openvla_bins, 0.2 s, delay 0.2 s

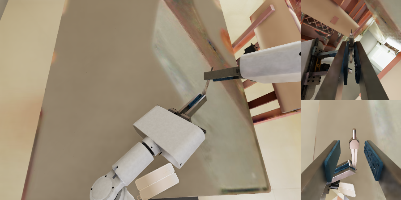R 166 -61 411, -64 2 77, 77 2 64, 34. L 136 -1 431, 73 -58 36, -62 -32 72, 6. Camera 580, 3 -36 -93

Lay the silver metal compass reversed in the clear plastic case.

127 128 130 129 128 126 92 128 128 128 128 128 128 12
